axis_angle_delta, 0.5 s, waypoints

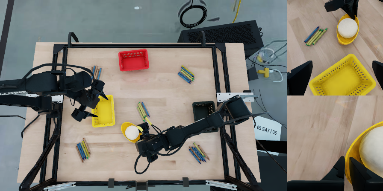R -179 12 53, -8 63 -77, 95 28 14, 6. L -24 173 213, -30 -55 -78, -88 47 1, 79. Camera -141 -6 983, 21 -1 -98, -1 -100 1

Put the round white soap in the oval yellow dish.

right position: 0.0 -0.1 0.0; rotation: 0.22 0.05 -0.97 0.5; gripper: 1.7
left gripper: 8.0
